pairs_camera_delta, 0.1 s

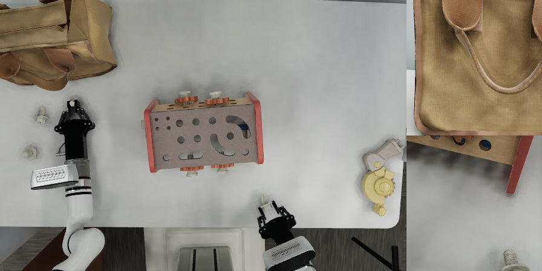R 165 188 847, -22 -54 81, 90 -44 -5, 31. L -318 -73 825, -15 -96 25, 99 -16 -1, 11. Camera 858, 0 13 -99

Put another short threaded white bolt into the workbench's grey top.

R: position x=+2 y=+2 z=-2 rotation rx=-0.2 ry=+0.3 rz=+0.1 grip=-13 | L: position x=-1 y=+1 z=-4 rotation rx=-0.1 ry=-0.1 rz=+0.0 grip=-11
